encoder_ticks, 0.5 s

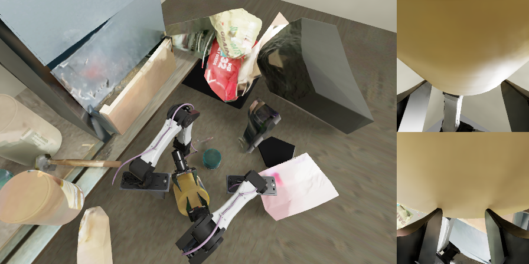R joints 135 165 67 -24 54 -53, -34 24 210, 79 35 -50, -40 91 -1, 52. L joints -32 170 63 -29 46 -34, 25 55 203, -81 -34 -48, 39 -92 0, 84. Camera -189 -18 1234, 46 3 -89, 4 -100 -1
3579,3928,2816,1776,2660,1444,52,1688,3984,2760,1721,2571,1662,84

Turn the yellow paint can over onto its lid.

3550,3935,2811,1835,2709,1393,53,1718,3988,2779,1672,2522,1698,85
